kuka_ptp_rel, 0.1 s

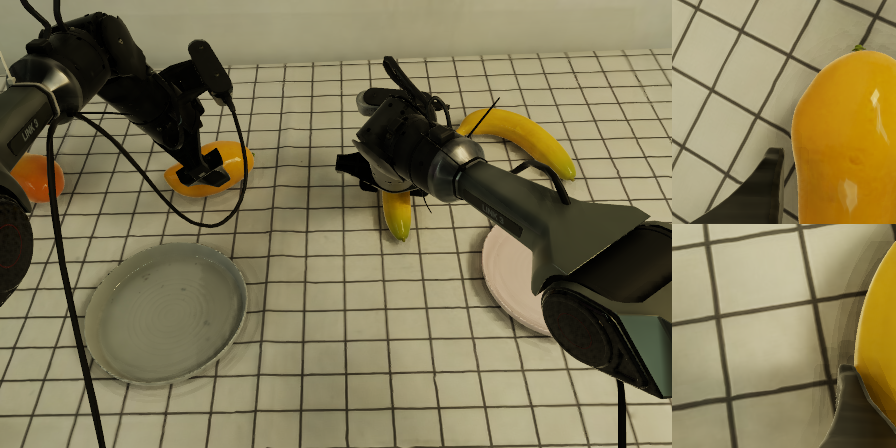R joints 33 146 -129 -26 53 57, 537 -30 21, 52 -8 -85, -17 -99 -1, 36. L joints -7 131 -115 -15 56 66, 546 218 78, 34 -24 -91, -86 -46 -20, 86. Camera 23 31 579, 62 3 -78, 0 -100 -4

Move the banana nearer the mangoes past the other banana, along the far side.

R: PTP_REL {A1 -0.03, A2 -0.23, A3 0.18, A4 0.02, A5 -0.08, A6 -0.01}
R: GRIP(0.0)
L: PTP_REL {A1 0.02, A2 -0.38, A3 -0.07, A4 0.07, A5 0.47, A6 -0.12}
